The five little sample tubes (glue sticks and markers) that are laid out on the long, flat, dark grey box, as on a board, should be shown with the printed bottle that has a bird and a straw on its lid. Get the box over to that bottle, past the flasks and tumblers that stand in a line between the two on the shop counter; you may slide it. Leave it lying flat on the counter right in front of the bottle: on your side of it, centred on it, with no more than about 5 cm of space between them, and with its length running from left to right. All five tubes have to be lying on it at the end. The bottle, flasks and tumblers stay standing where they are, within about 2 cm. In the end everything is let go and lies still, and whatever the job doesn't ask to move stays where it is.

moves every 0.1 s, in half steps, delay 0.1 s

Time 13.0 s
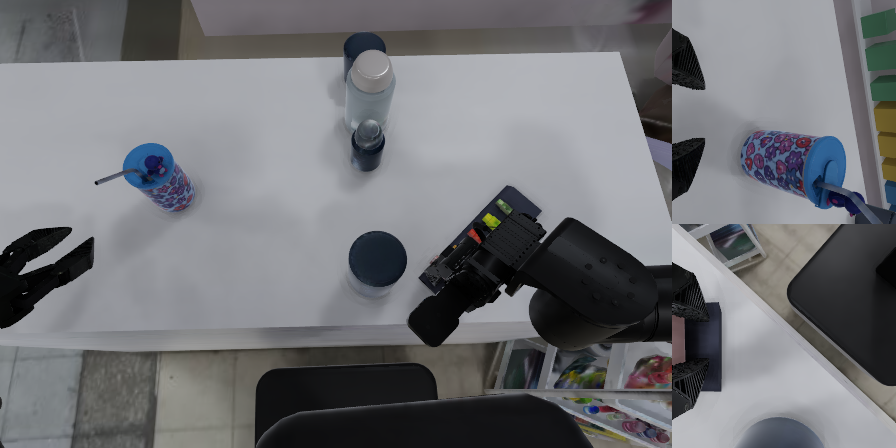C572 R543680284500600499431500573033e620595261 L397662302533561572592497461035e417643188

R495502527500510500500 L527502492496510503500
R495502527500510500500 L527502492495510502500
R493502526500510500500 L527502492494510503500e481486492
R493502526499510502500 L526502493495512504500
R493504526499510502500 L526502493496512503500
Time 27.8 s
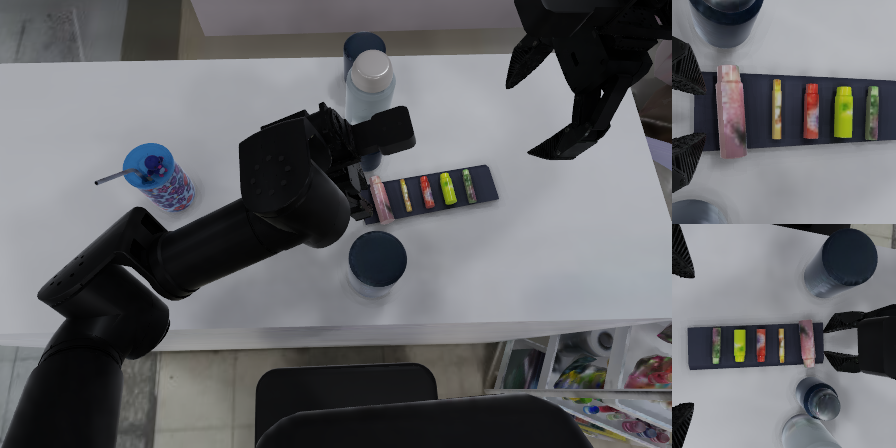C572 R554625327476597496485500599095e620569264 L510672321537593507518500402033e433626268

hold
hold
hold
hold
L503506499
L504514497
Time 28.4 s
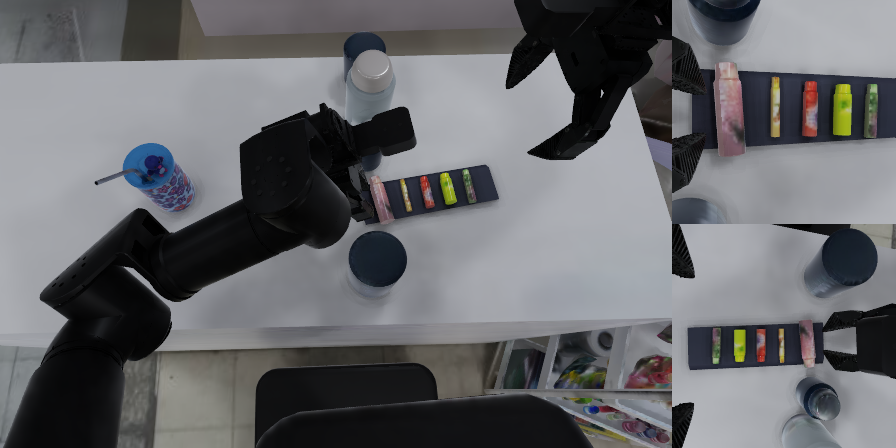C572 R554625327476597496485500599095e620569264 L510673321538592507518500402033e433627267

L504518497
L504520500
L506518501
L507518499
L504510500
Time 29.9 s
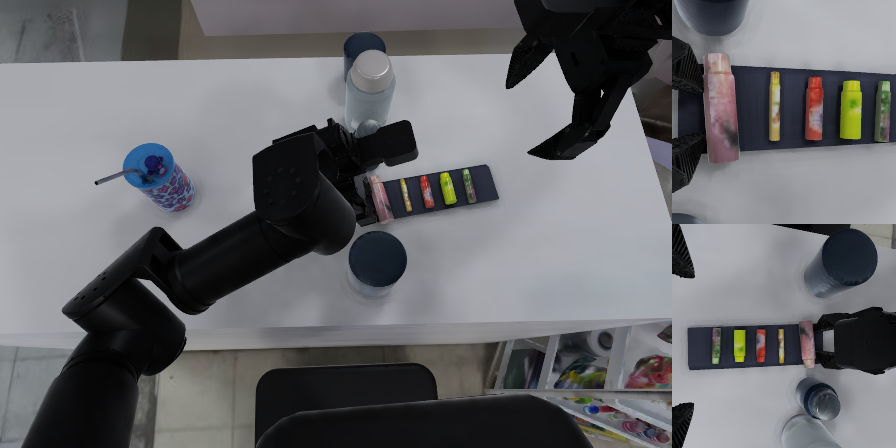C572 R554625327476597496485500599095e620569264 L513680322538592508518501402033e436632263

L500504496
L500506496
L500506496
L500504496
L500504496
L497506494
L494506495
L485506490
L477506488
L469506486497498501500
L463506485
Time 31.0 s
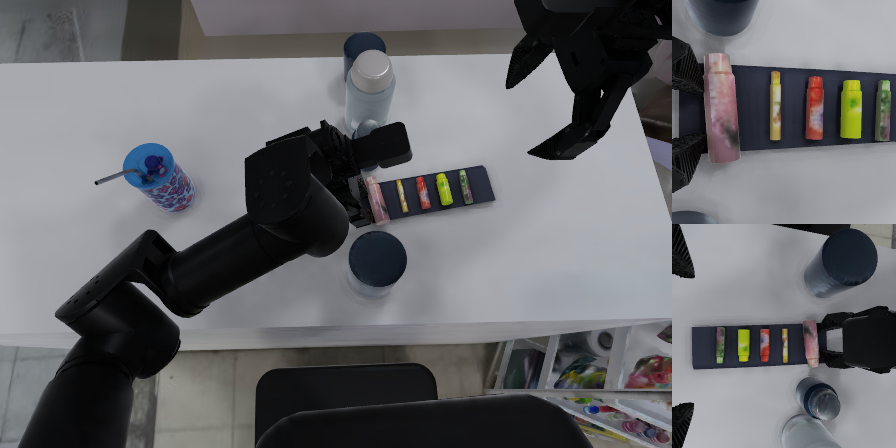C572 R554625327476597496485500599095e620569264 L510680321538592508518501402033e434632262

L456506481497496501500
L452506479
L452508479498496504500
L452508479
L453508478
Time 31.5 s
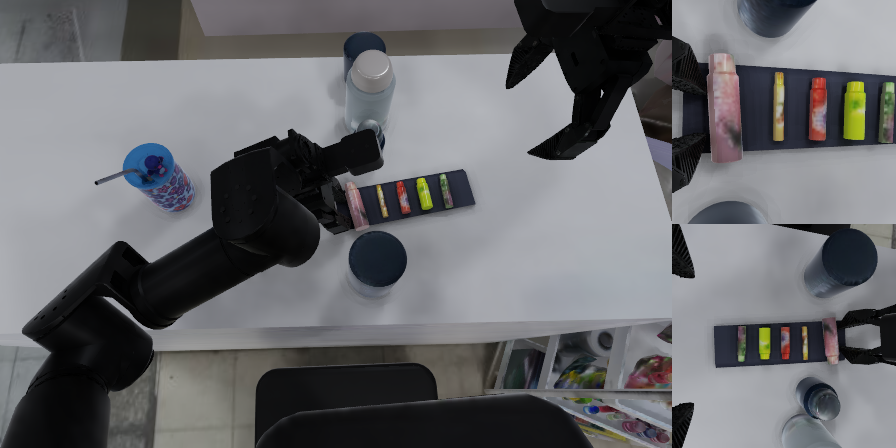C572 R554625327476597496485500599095e620569264 L499680317537593509520501402033e424633258

L453506478496498503500
L453506478
L453506478497496501500
L453508478
L454508476496498503500
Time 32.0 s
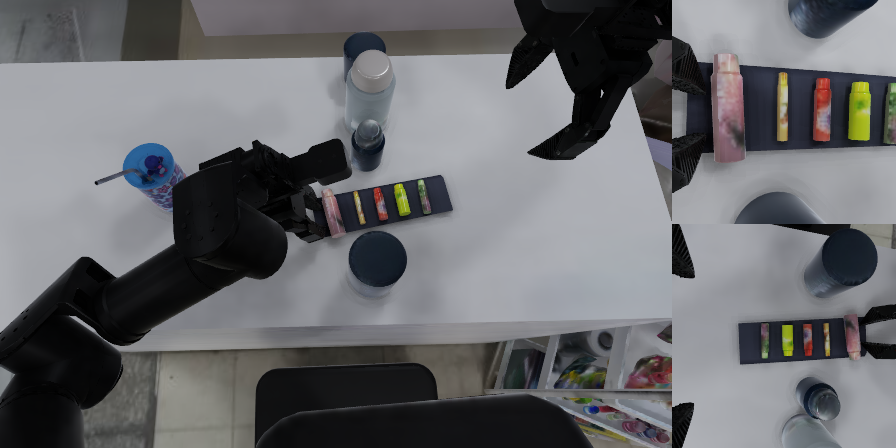C572 R554625327476597496485500599095e620569264 L487680313536593509522501403033e416632252

L454506476498498504500
L454506476496496503500
L454508476
L454506476497496501500
L455506474
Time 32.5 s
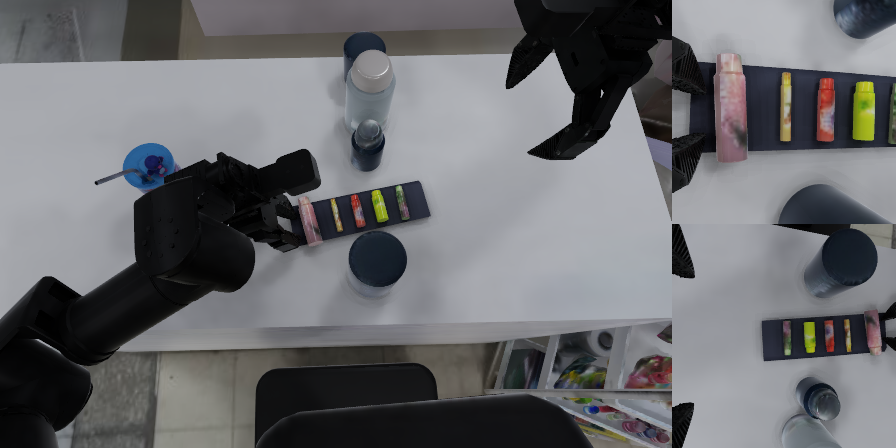C572 R554625327476597496485500599095e620569264 L476680309534593509525501403033e408631246

L455508474498498504500
L454508476496496503500
L454506476
L471506482
L475508483499498502500
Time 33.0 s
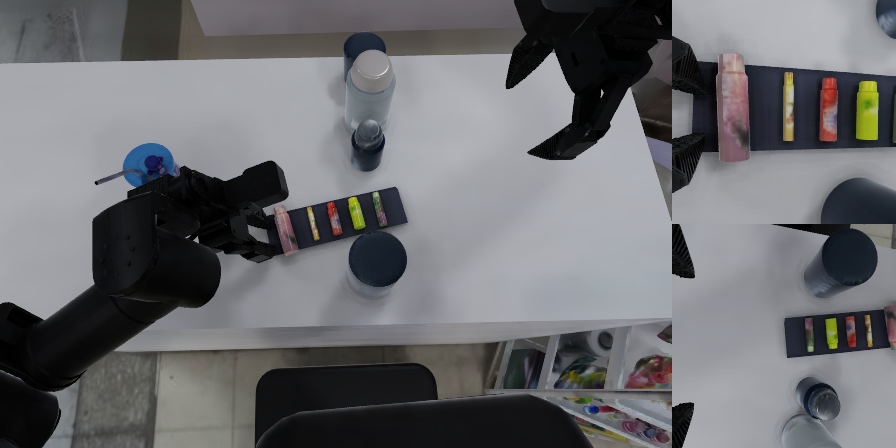C572 R554625327476597496485500599095e620569264 L467680305533594510526500404033e401630239

L475506483
L472506481496498503500
L482506486
L487506486
L487506486
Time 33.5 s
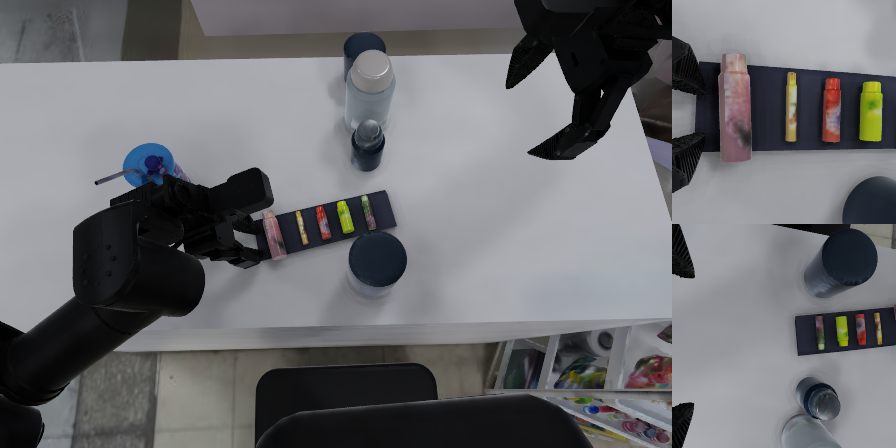C572 R554625327476597496485500599095e620569264 L462680303532594510528501404033e398629235

L487506486
L489502490
L491498495
L495498497500498500500
L496500495
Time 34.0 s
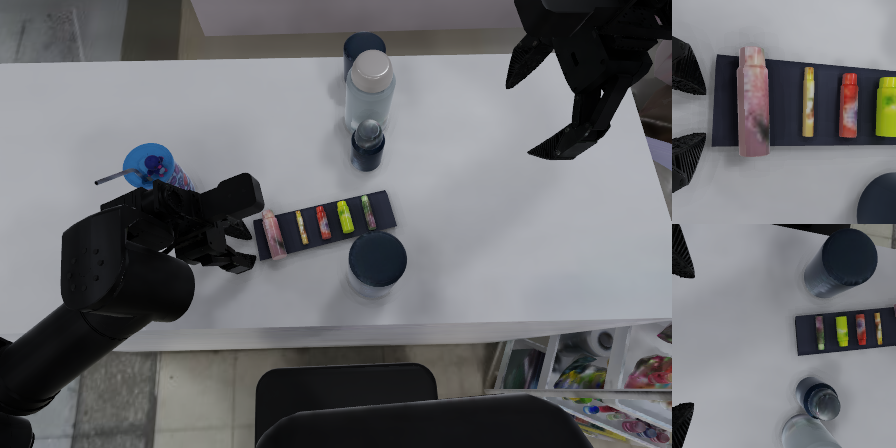C572 R554625327476597496485500599095e620569264 L459681301532594509528499404033e396628232

L494500495
L493498496
hold
hold
hold
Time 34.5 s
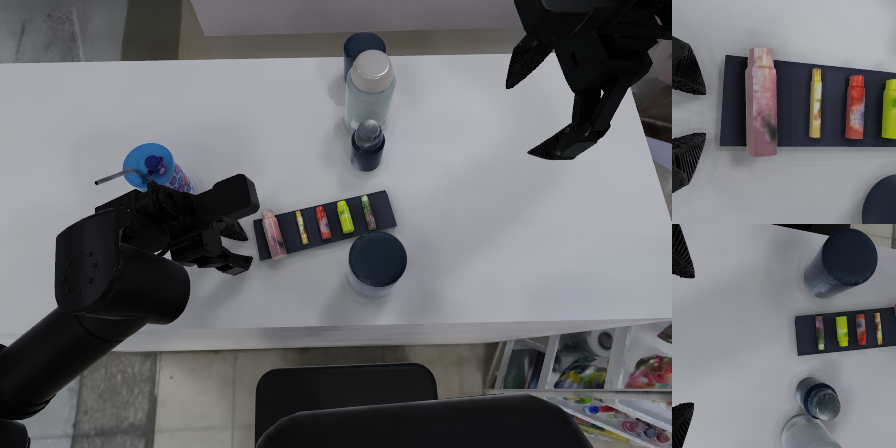C572 R554625327476597496485500599095e620569264 L458681300531594509529500404033e396628232

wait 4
L502496501501500503500
L501490503500502504500
L509486505498506508500
L514486512497508510500
L524492515496510512500
L528496519497510514500
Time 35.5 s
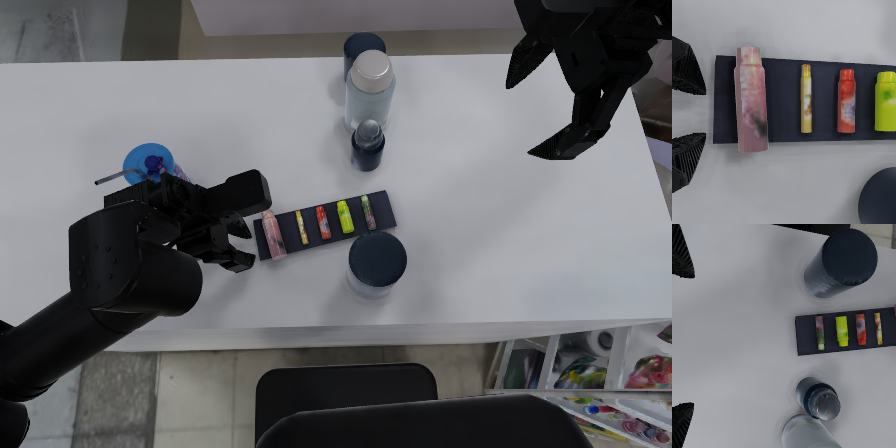C572 R554625327476597496485500599095e620569264 L460678302526597506524499403033e397625240

L527500517498508512500
L526502516499508511500e517472558
L519502510500506509500e513472548
L516498513501504507500
L515500510
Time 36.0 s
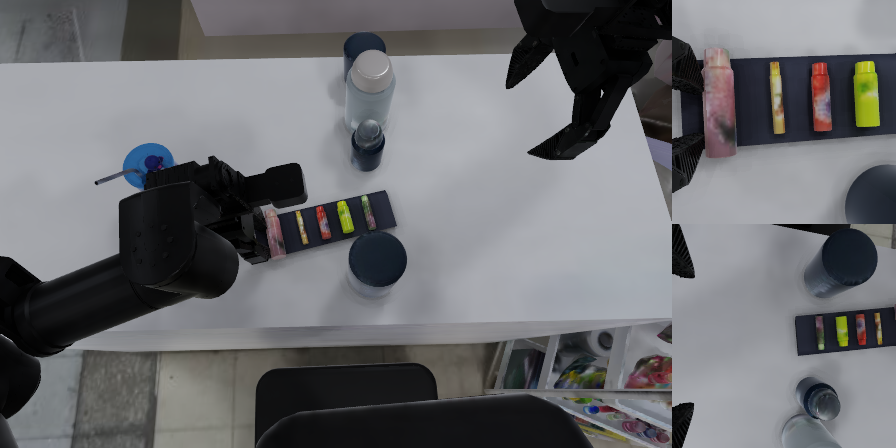C572 R554625327476597496485500599095e620569264 L466679304518598503518500402033e401620251

L513502505
L508502502
L502506501
L497510501e498494504
L497510501e498492504
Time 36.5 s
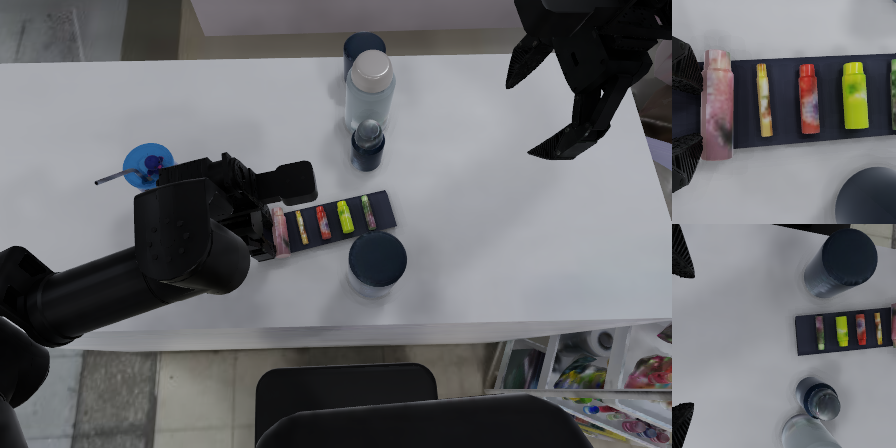C572 R554625327476597496485500599095e620569264 L468679305518598503518500402033e403620254

L497508501
L497510501
L498510499
L498508499
L498506499
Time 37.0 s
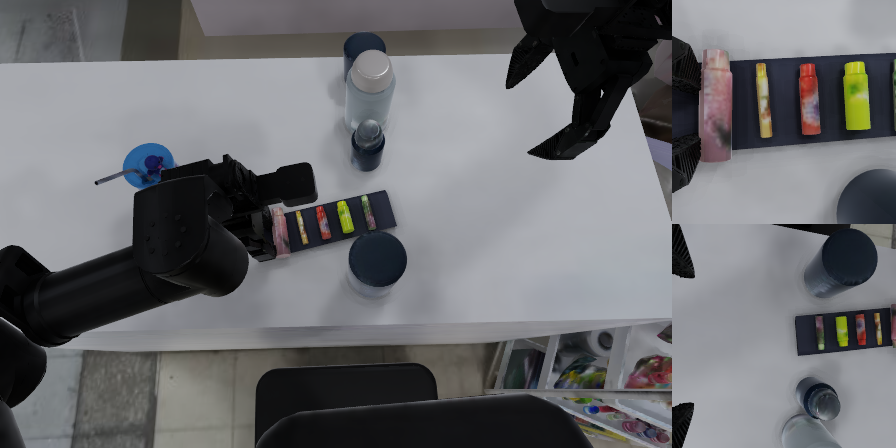C572 R554625327476597496485500599095e620569264 L468680305518598503518500402033e402619254

L498506499
L498506499
L498506499
L498506499
L498506499
L494506499
L492506498
L487506495
L480506492499496502500
L473508488
L469508486
L464508483
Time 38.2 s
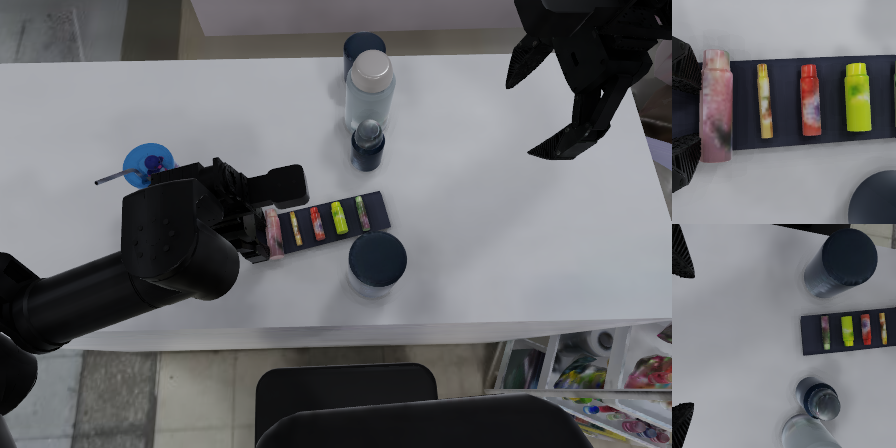C572 R554625327476597496485500599095e620569264 L464680304518598504519501402033e399619251

L461508480497496501500
L461508480
L462508478
L462508478497496501500
L460508477497494501500
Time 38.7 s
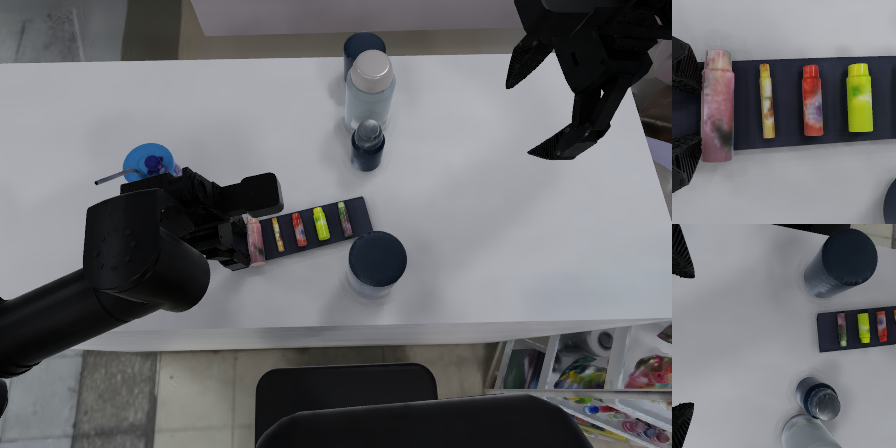C572 R554625327476597496485500599095e620569264 L455680301517598505520501402033e393618243

L463508476
L463508476
L463508476497496501500
L460508477
L460508477
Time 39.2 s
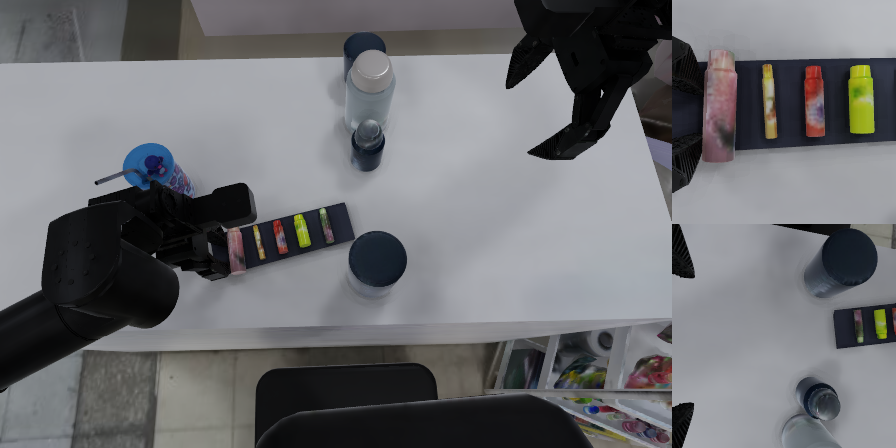C572 R554625327476597496485500599095e620569264 L447680297517598505523501403033e388615235

L460508477497496501500
L462508478
L461508480
L458508480
L457508482
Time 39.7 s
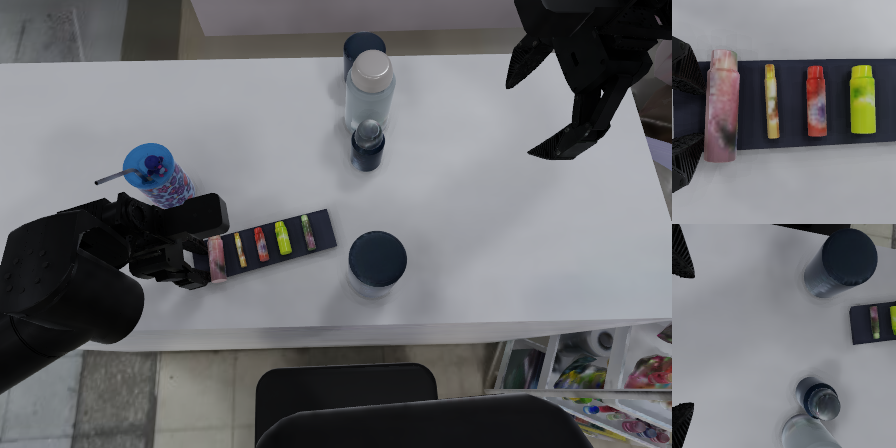C572 R554625327476597496485500599095e620569264 L438680293518598505523501403033e383611226

L457508482e486484466
L456508484e487484468
L458510485
L460508490496500503500
L468508492
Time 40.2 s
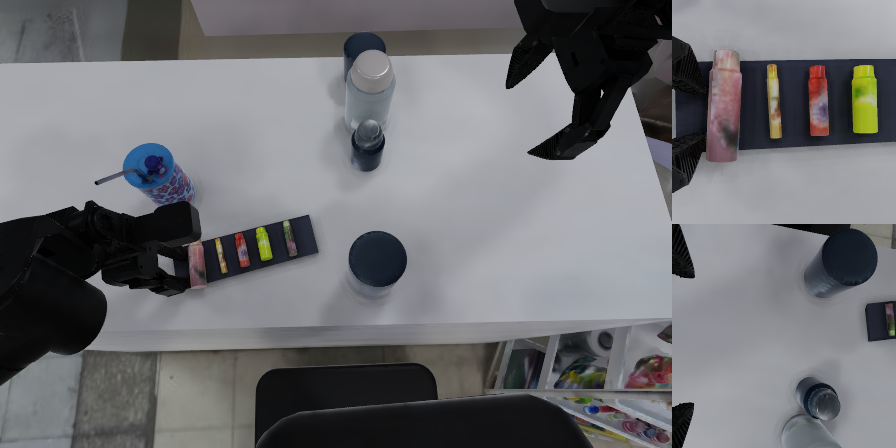C572 R554625327476597496485500599095e620569264 L430680291518598505522501403033e379606219

L471508494
L474508493
L475508496
L478508495
L480508496499500502500
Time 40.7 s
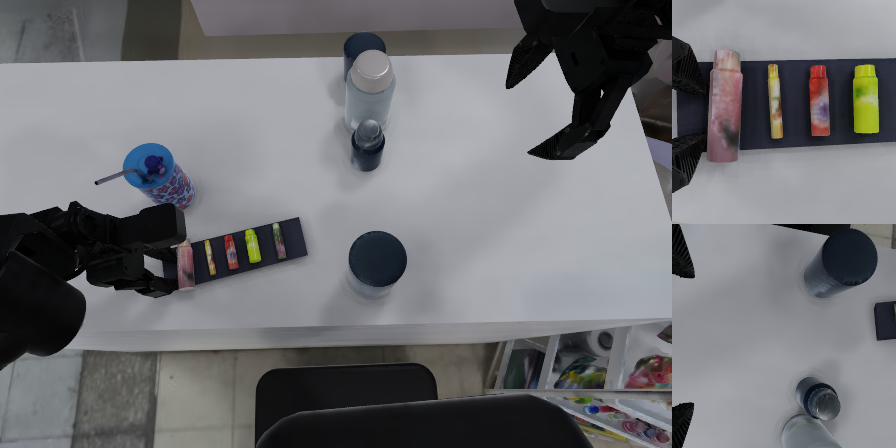C572 R554625327476597496485500599095e620569264 L426680290517598504522500402033e378602217

L482508495
L482508495
L482508495
L484508496
L488508498
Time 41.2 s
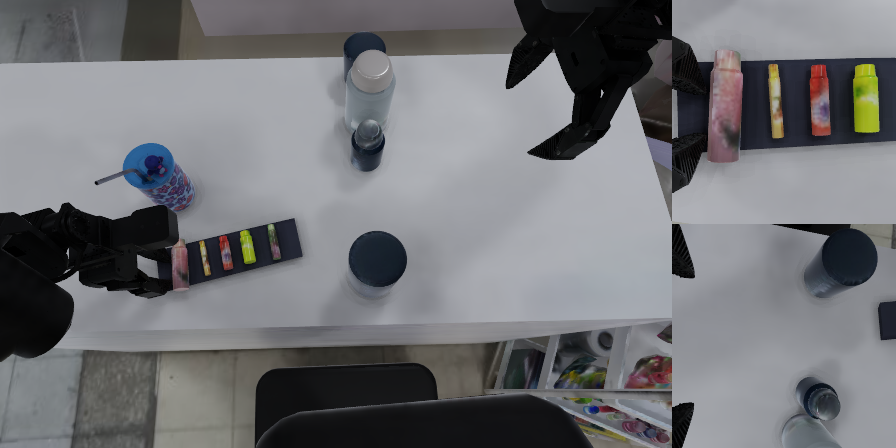C572 R554625327476597496485500599095e620569264 L424680290517598504521501402033e377599216

L490508497
L490506497
L492506498
L492508498
L493508496
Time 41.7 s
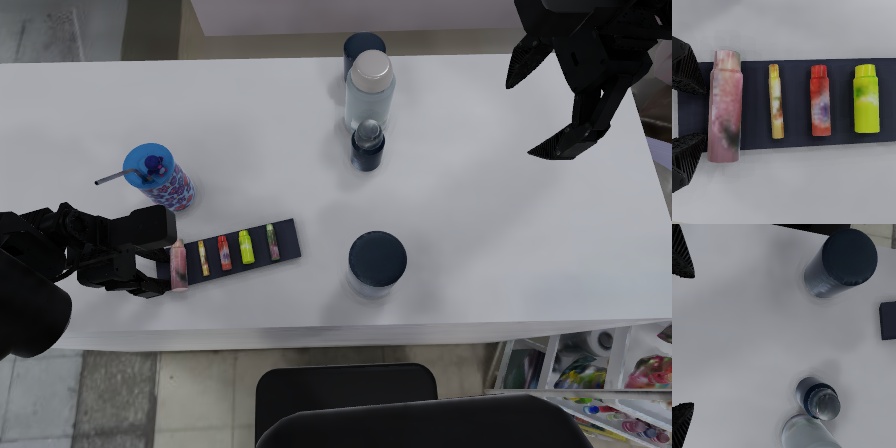C572 R554625327476597496485500599095e620569264 L423680290517598504521501402033e377599216

L493508496
L493506496
L490506497497500501500
L486508497
L478508495
L471508496499500502500
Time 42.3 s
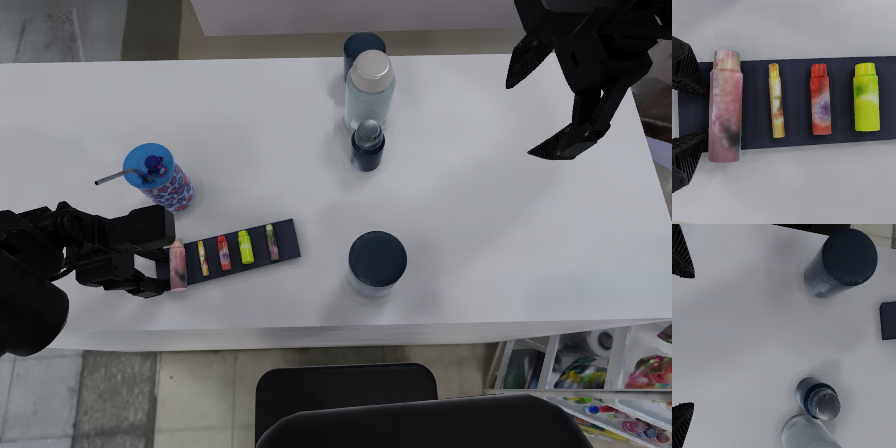C572 R554625327476597496485500599095e620569264 L422680290518598504520500402033e376597215

L460508495
L452508493
L447508493496500503500
L450510492497502501500
L452510497497502501500
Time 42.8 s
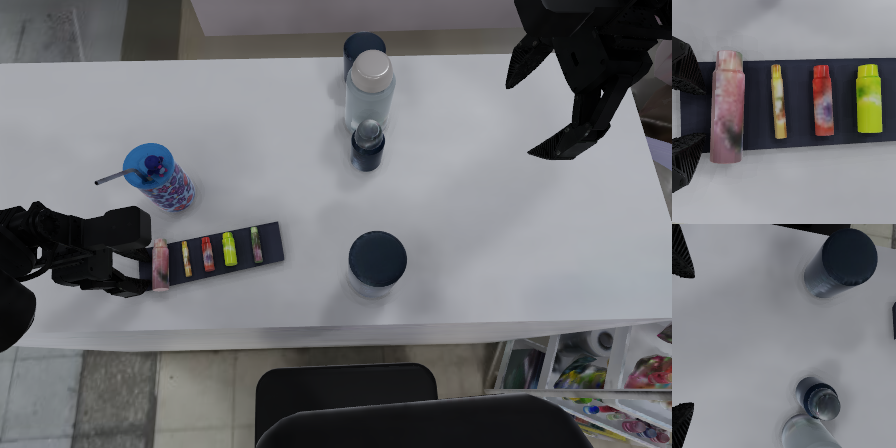C572 R554625327476597496485500599095e620569264 L413680290517598504516501401033e375593212

L454510501497502501500
L452508506499504502500
L451508508499504502500
L453508512499504502500
L454508514499504502500
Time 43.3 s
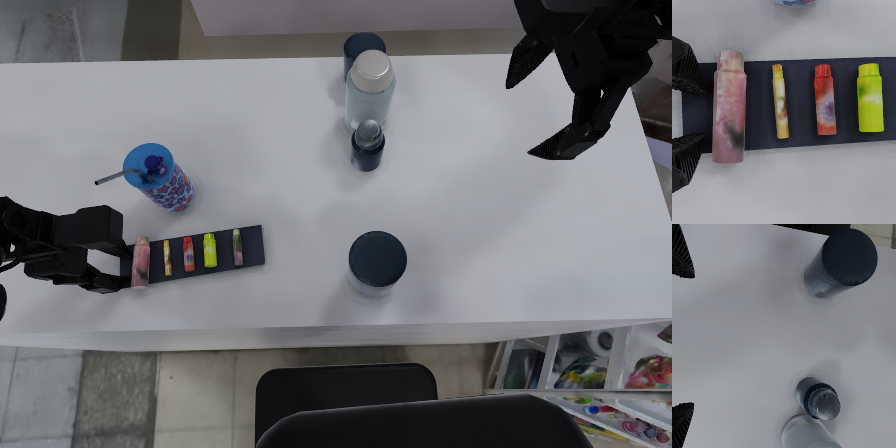C572 R554625327476597496485500599095e620569264 L404680292518598503510501400033e375594210

L467508507
L471508507499502502500
L472508510497506501500
L468508513
L474508507
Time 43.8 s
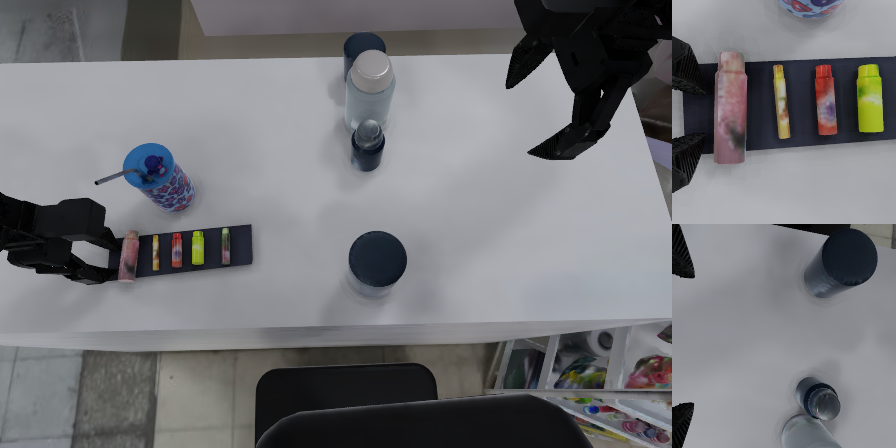C572 R554625327476597496485500599095e620569264 L399680296518598501505500400033e375590214

L481508501498500504500
L483508502499502502500
L479508505
L480508503499502502500
L480508503
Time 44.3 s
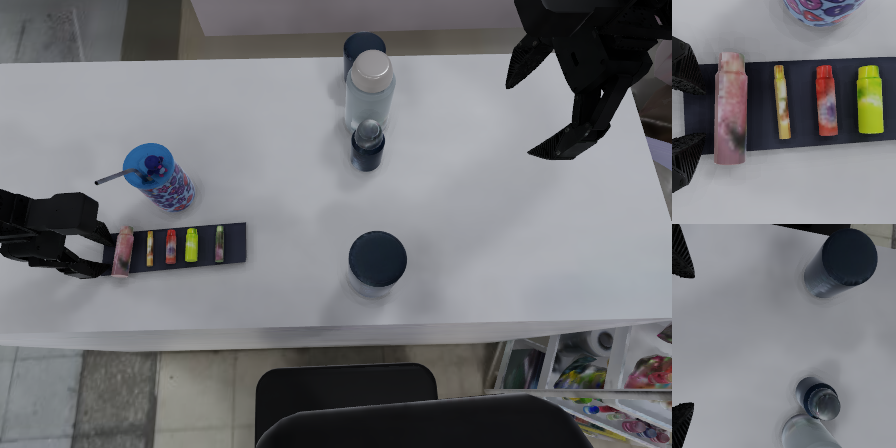C572 R554625327476597496485500599095e620569264 L397680297519598501503500400033e374585217

L481508501
L481508501498500504500
L486508497
L487508495
L489508494
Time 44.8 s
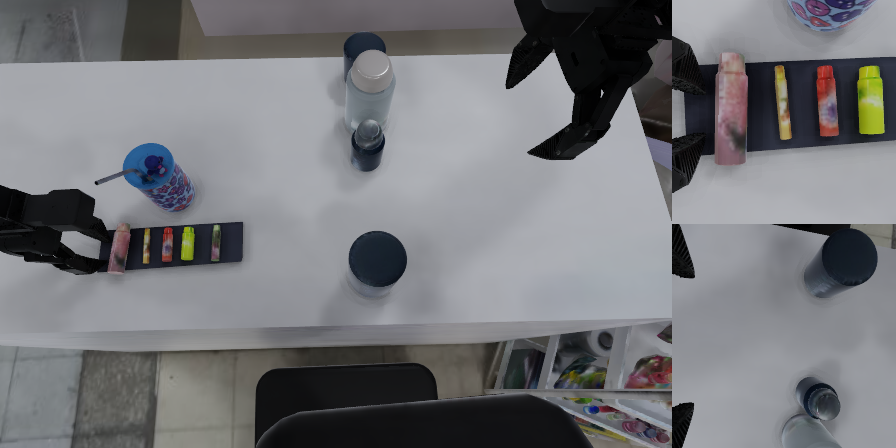C572 R554625327476597496485500599095e620569264 L395680299518598501501501400033e375579221

L489508494
L489508494
L489508494
L491508495
L491508495
L491508495
L491508495
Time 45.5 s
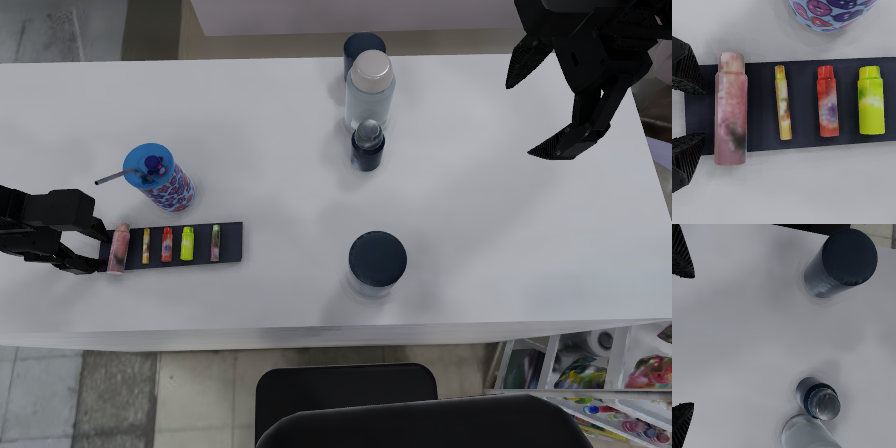C572 R554625327476597496485500599095e620569264 L395680299518598501501500400033e375579221

L491508495
L492502494
L494498495
L496488495
L495478497
L492462503
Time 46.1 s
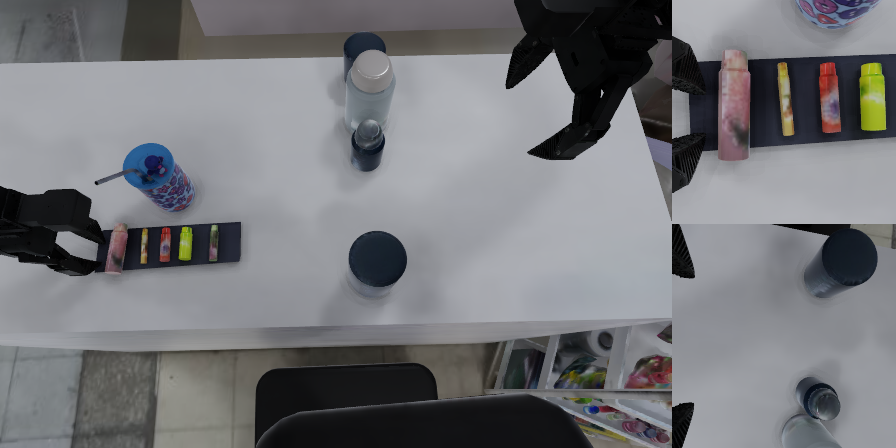C572 R554625327476597496485500599095e620569264 L394679298516599499501499400033e374583218

L487448507
L479436509504498497540
L470432505503500499540
L464434504503498499540
L462438503503498499536
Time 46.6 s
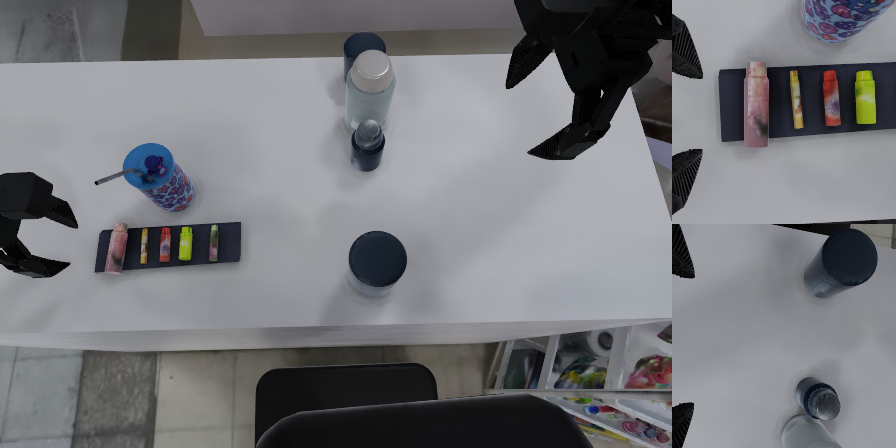C572 R554625327476597496485500599095e620569264 L389665298517599499501499400065e375592212

L465448502502498501524
L470454502502498501515e497484501
L478470502500498500506e497482501
L483484498
L492496498
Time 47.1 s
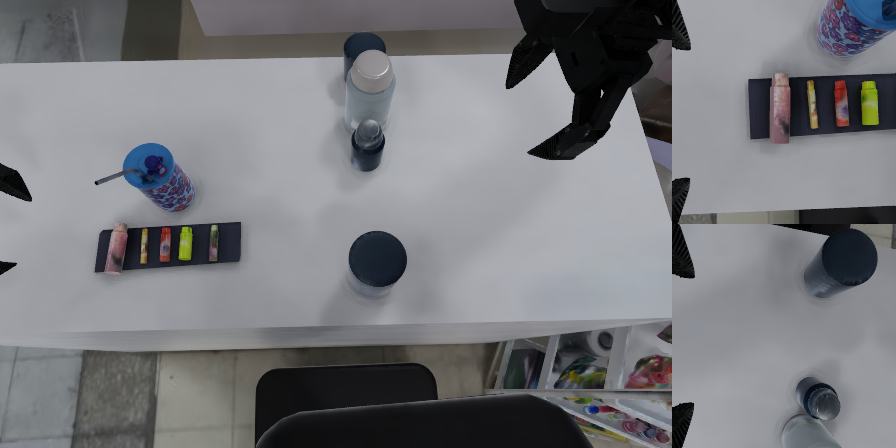C572 R554625327476597496485500599095e620569264 L382654298517599500501500400095e375591212

L496498500
hold
hold
hold
hold
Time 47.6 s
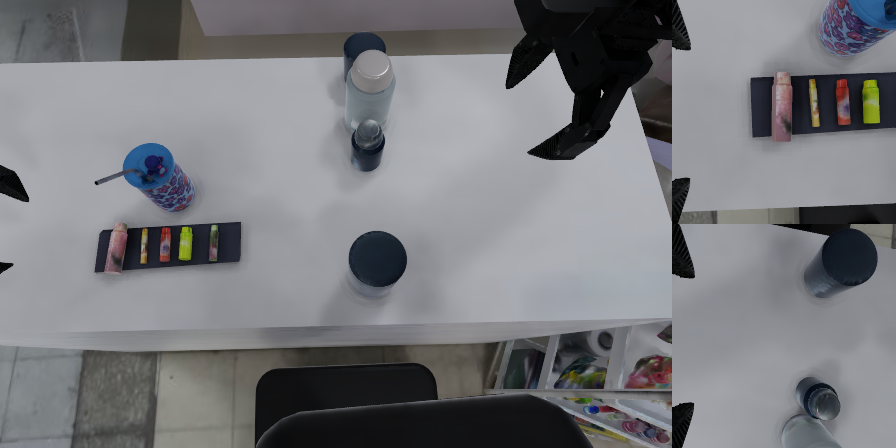C572 R554625327476597496485500599095e620569264 L382654298517599500501500400095e375591212

hold
hold
hold
hold
hold
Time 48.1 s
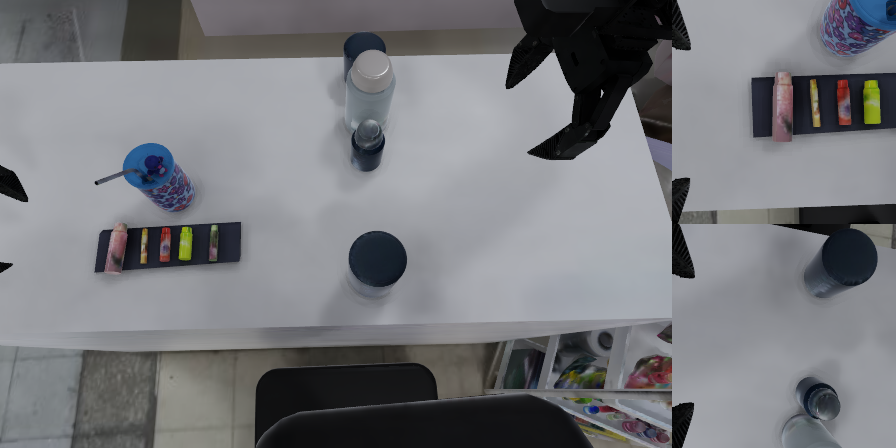C572 R554625327476597496485500599095e620569264 L382654298517599500502500400095e375591212

hold
hold
hold
hold
hold
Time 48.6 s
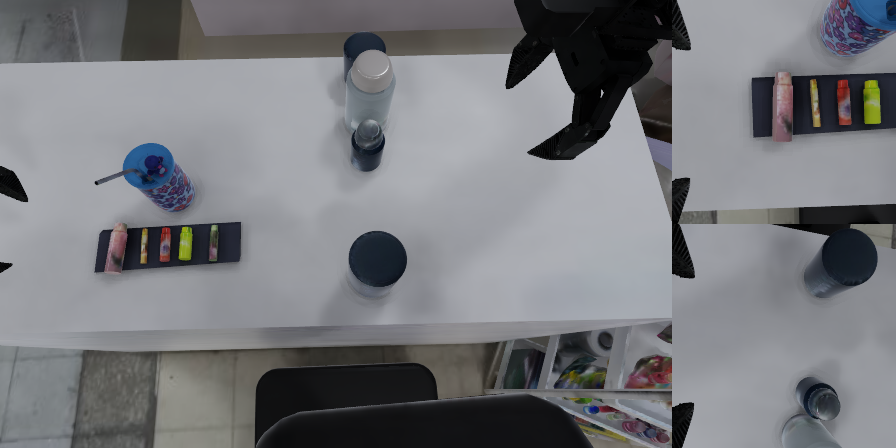C572 R554625327476597496485500599095e620569264 L382654298517599500502500400095e375591212

done
